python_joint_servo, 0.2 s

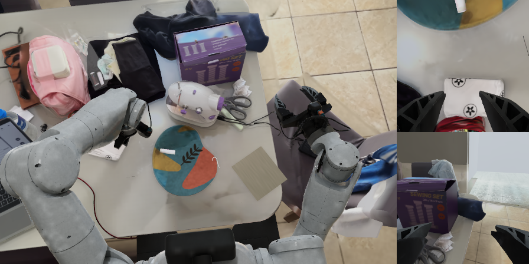R joints -93 -80 123 -127 1 49 48, 463 -305 216, 93 27 -26, 27 -96 -3, 79. L joints 140 74 -111 -95 -47 9 -45, 445 196 83, 7 13 -99, -88 47 0, 43. Camera 38 -6 1214, 32 -2 -95, -10 -99 -2
right.servo_j([-1.626, -1.394, 2.154, -2.215, 0.020, 0.855, 0.843])
right.gripper.move(0.079)
left.servo_j([2.443, 1.286, -1.938, -1.664, -0.812, 0.165, -0.782])
left.gripper.move(0.043)

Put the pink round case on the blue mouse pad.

left.servo_j([2.447, 1.245, -1.886, -1.603, -0.737, 0.049, -0.794])
left.gripper.move(0.044)
